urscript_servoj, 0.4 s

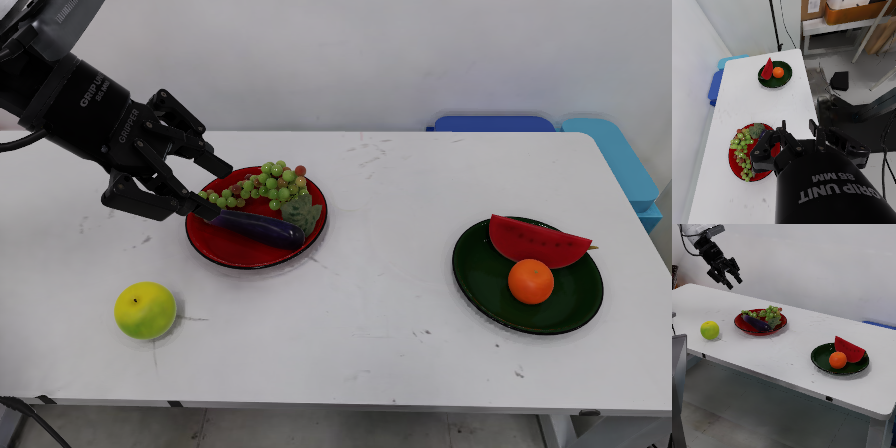R joints 49 24 194 -107 -49 -88 -10, 377 85 282, 33 -59 -74, -92 -39 -10, 50. Camera 134 -190 611, 58 31 -75, 46 -89 -2
servoj([0.8521, 0.4110, 3.3778, -1.8736, -0.8596, -1.5401, -0.1706])
rq_move(103)

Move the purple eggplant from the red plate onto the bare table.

servoj([0.7957, 0.5091, 3.3162, -1.7735, -0.9436, -1.6468, -0.2920])
rq_move(106)
